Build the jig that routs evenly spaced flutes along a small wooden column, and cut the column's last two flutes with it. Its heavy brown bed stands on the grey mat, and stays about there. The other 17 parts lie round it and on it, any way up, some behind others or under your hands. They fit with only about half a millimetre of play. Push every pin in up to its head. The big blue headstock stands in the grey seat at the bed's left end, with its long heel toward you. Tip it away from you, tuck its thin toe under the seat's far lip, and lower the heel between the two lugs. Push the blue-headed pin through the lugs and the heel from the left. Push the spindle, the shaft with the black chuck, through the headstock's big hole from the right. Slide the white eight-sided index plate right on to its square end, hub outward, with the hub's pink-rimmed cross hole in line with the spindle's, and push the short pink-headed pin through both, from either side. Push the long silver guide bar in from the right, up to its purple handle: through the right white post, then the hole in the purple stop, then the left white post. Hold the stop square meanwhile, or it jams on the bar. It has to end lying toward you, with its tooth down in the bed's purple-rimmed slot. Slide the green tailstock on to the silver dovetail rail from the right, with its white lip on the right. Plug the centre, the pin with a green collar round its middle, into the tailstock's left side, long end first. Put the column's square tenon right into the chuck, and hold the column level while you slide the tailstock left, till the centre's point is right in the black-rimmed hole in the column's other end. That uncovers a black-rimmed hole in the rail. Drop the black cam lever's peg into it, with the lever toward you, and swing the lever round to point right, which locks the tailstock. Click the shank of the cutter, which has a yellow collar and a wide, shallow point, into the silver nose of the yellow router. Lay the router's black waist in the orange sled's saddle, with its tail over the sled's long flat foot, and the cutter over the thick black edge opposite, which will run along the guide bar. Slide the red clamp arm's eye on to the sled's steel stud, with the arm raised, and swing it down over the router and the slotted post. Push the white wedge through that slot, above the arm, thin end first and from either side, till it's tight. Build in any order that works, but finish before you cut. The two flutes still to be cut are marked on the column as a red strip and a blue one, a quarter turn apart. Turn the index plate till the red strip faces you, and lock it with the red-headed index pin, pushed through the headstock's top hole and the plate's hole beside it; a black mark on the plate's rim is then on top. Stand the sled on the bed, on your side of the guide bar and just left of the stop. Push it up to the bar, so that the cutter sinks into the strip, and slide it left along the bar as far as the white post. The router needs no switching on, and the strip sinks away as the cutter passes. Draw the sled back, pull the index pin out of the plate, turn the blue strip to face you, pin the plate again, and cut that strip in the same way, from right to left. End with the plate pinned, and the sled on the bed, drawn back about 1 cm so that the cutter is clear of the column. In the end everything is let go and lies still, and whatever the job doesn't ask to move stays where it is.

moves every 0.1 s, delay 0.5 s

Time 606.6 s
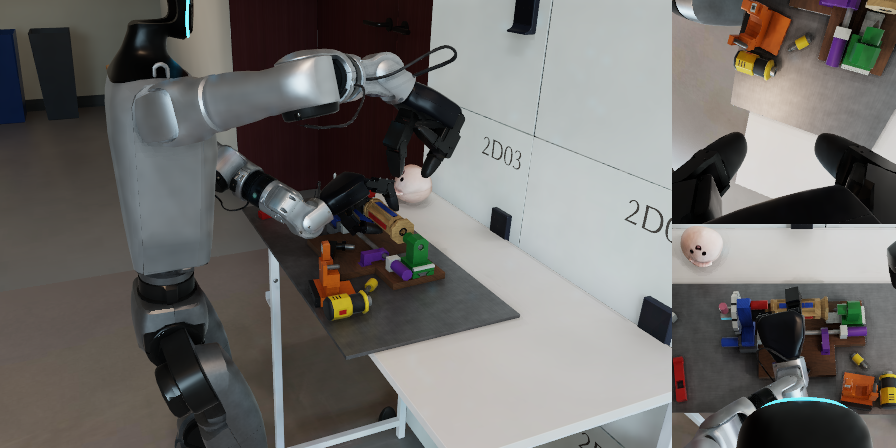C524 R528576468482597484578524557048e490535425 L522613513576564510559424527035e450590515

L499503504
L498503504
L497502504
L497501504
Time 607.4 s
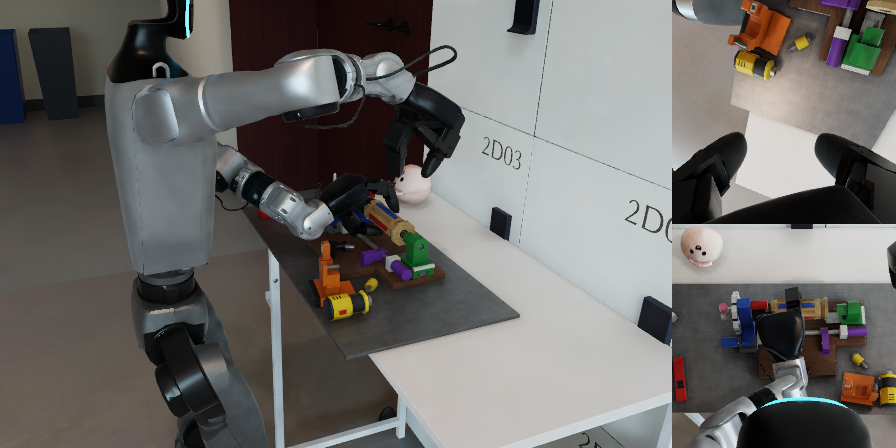C524 R528576468482597484578524557048e490535425 L522614513576564509560425527035e450590515

L500503505
L500504505
L499504505
L499503506
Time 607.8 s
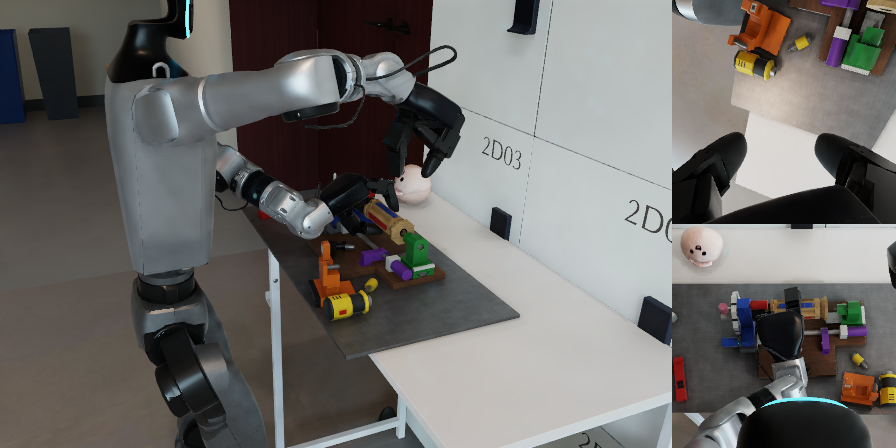C524 R528576468482597484578524557048e490535425 L522614513576564509560425527035e450590516

L497501506
L495499506e493504502
L496499505
L497499505
L499500503
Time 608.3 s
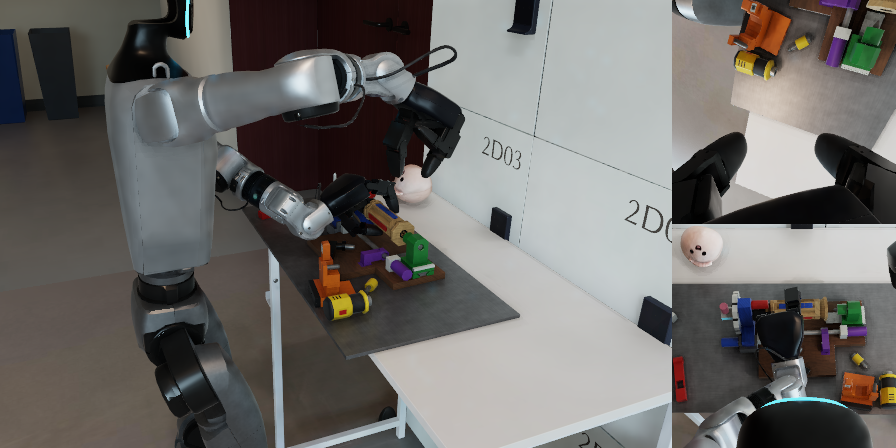C524 R528576468482597484578524557048e490535425 L522614513576564509560425527035e449590516

L499500502
hold
hold
hold
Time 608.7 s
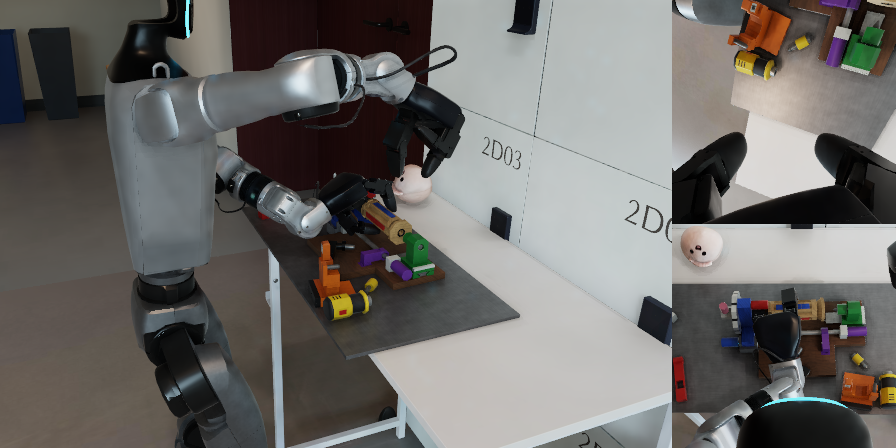C524 R528576468482597484578524557048e490535425 L521614514576565510560425528035e448591516

hold
hold
L499500501499500500490
L498500501499501500490
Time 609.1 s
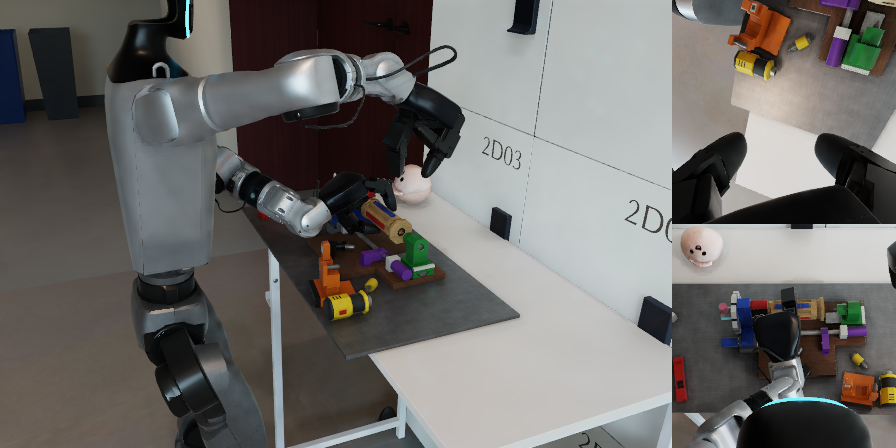C524 R528576468482597484578524557048e490535425 L521614515576565510560425528035e448591516

L498500502498500500490
L500500502498499500490
L500501503
L499502504501499501490
L499502503
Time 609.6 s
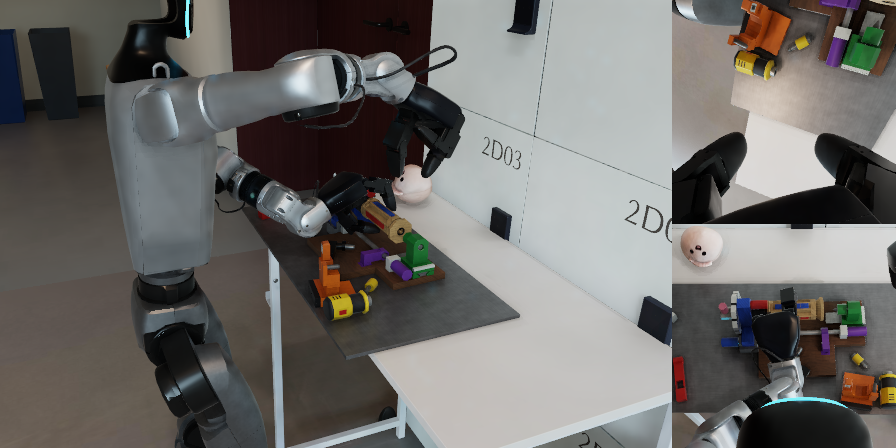C524 R528576468482597484578524557048e490535425 L521614515576564509560425528035e448591516

L499502502
L499502502
L499502502
L499502502
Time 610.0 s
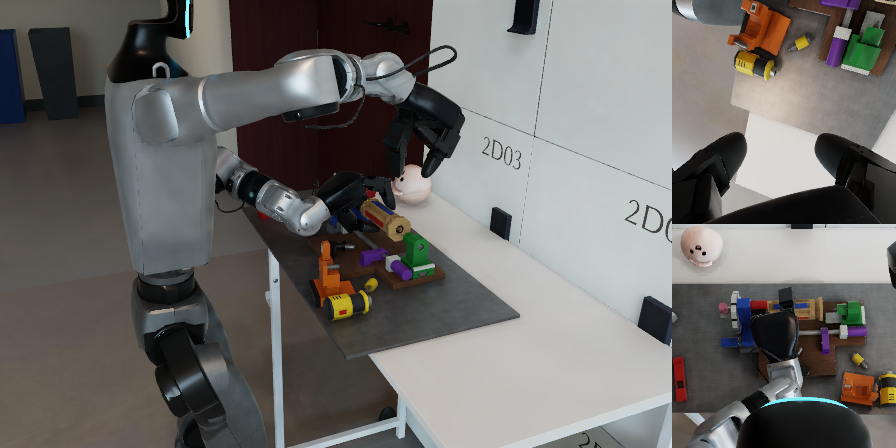C524 R528576468482597484578524557048e490535425 L521614515576564508560425529035e447591517

L499502502
L499501502
L500501501
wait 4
R504514504503502502486
R507528507506503503486
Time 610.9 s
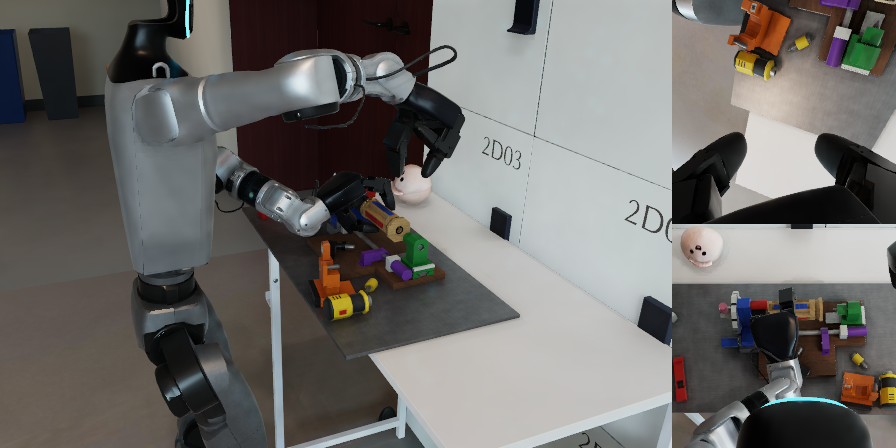C524 R528576468482597484578524557048e490535425 L521614515576564509560425529035e447591517

R510536510509504504489
R511534511510505503476
R512534512511505502479
R511533512510504502485
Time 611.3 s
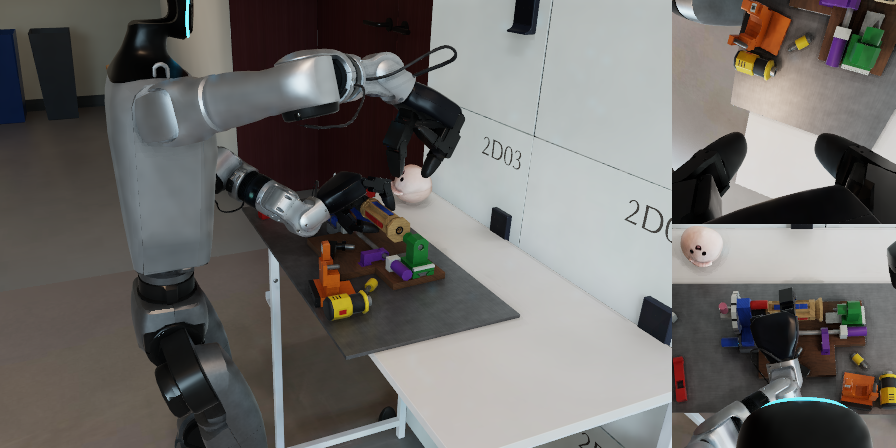C524 R528576468481597485578524557048e490536425 L521614515576564509560425528035e447591517

R512534511510504503477
R512534512511504503481
R512533511511505503488
R511528511510504502500
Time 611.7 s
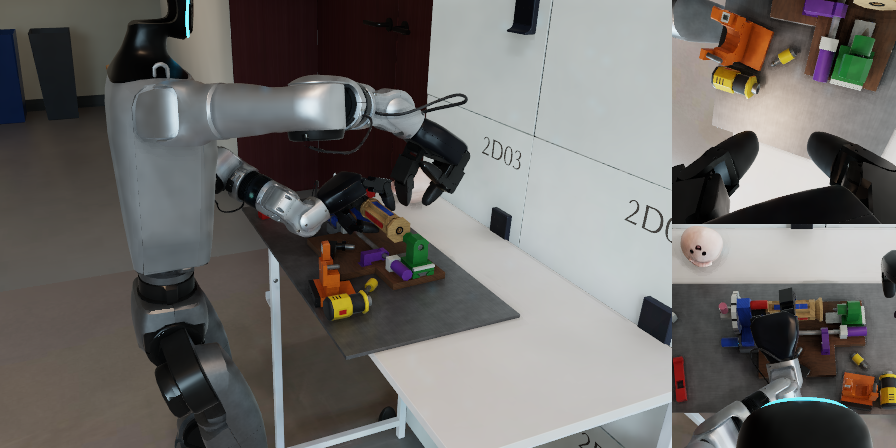C524 R530590471476597493579524556029e493543428 L521614515576564509560425528035e447591517

R510523509508504502500
R509519507506503501500
R507516506505502501500
R505512504505502501500
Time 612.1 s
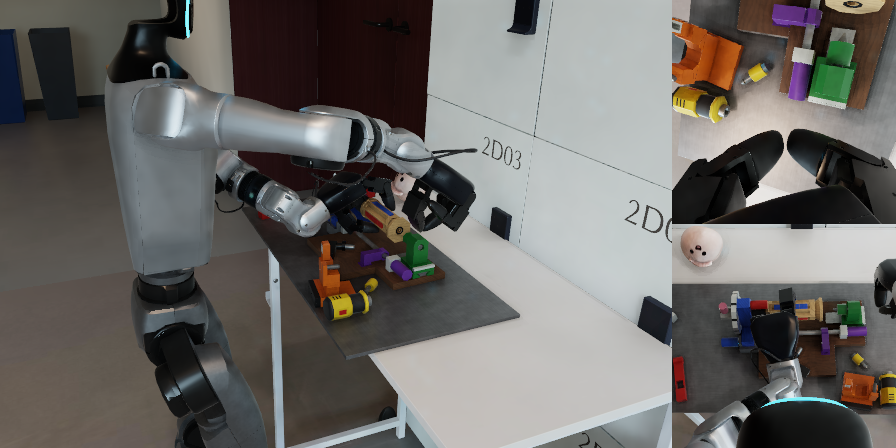C524 R534604474472596505581521554001e494552431 L521614515576564509560425528035e447591517

R503507503504501501500
R502505504
R500505506
R499506505
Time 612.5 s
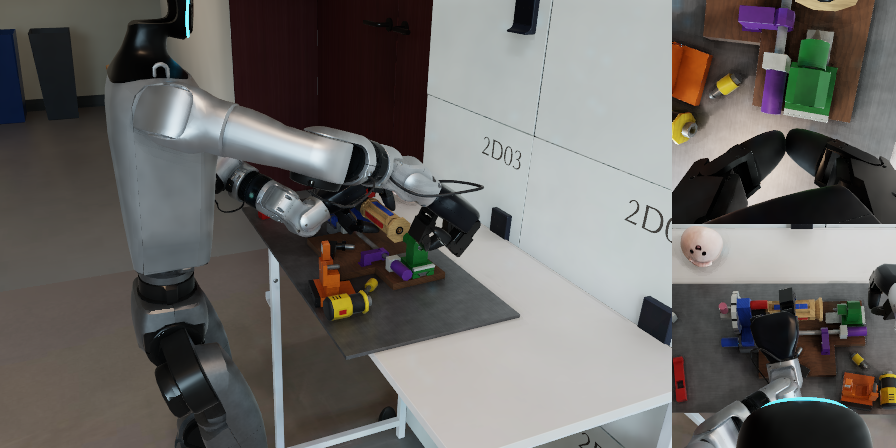C524 R537613477470594514583519552000e495559435 L521614515576564509560425528035e447591517

R499506505
R498507505501501501500
R498506505
R499503503
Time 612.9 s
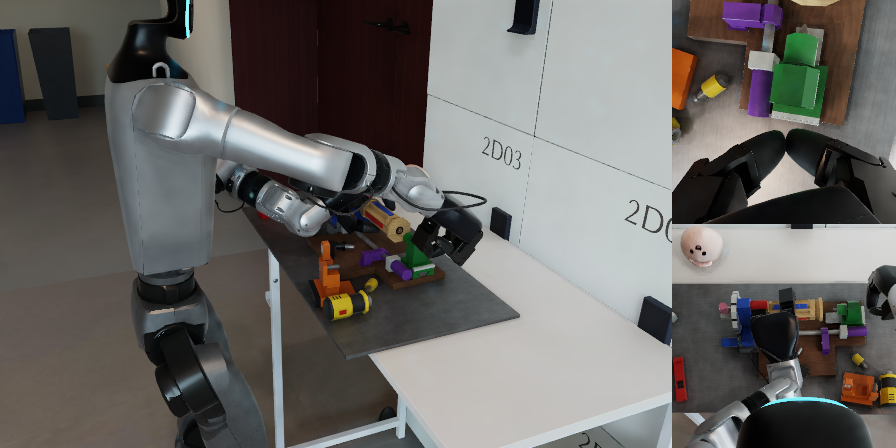C524 R538616478469594517584518552000e494562437 L521614515576564509560425528035e447591517

hold
hold
hold
hold
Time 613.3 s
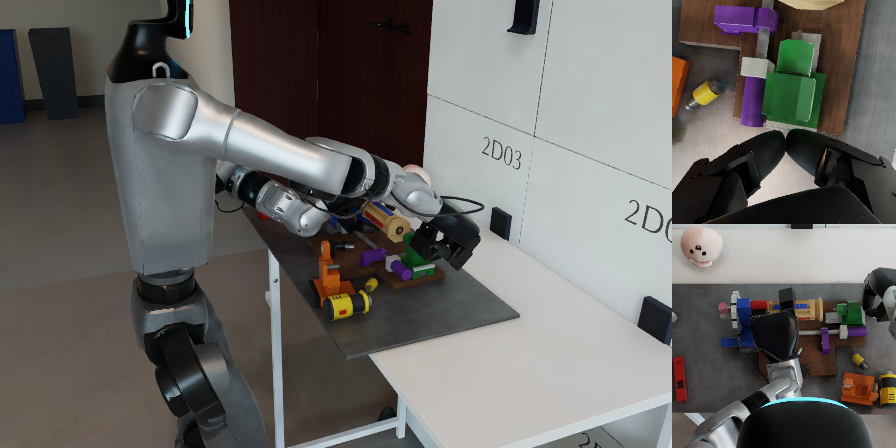C524 R537619480469593518584518552000e494563438 L521614515576564509560425529035e447591517

R498500504
R497500507
R496500508
R497499509
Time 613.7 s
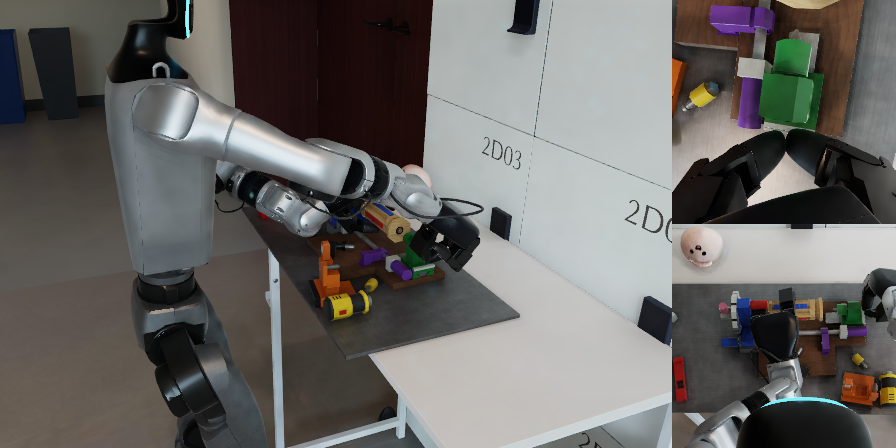C524 R537619480469593518584518551000e494564439 L521614515576564509560425529035e447591517

R496498510
R496498511
R497499507
R497499507
